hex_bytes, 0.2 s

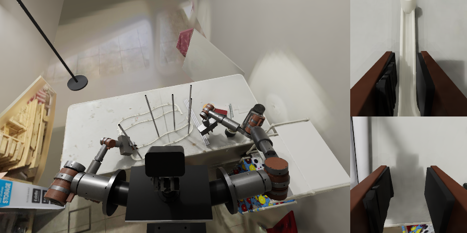R 242 1311 650, 28 96 6, 82 -27 50, 27. L -350 1344 537, 53 83 18, 31 1 -95, 15. Camera 1366, -2 85 52, 100 3 0

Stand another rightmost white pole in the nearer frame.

777774826A1065B8EE9FE800800800800800800E3A
